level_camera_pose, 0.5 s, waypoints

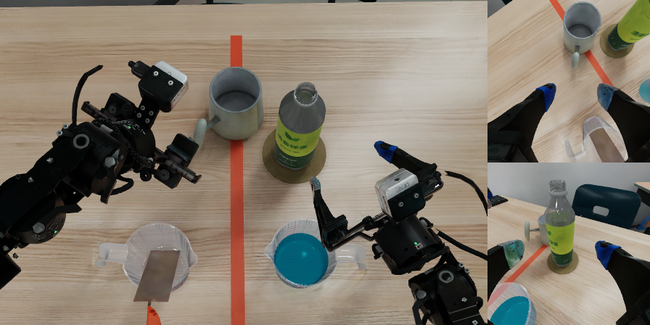R 132 734 276, -48 17 86, 87 0 49, 91. L -98 736 319, 29 83 48, 83 3 -56, 54. Camera 901, 0 94 35, 100 0 0
R533683319452517586587500549091 L476684330529583548583503444054

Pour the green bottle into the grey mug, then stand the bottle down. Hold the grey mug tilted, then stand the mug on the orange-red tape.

R533683318451517586587499549092 L475682330529583549583503445055
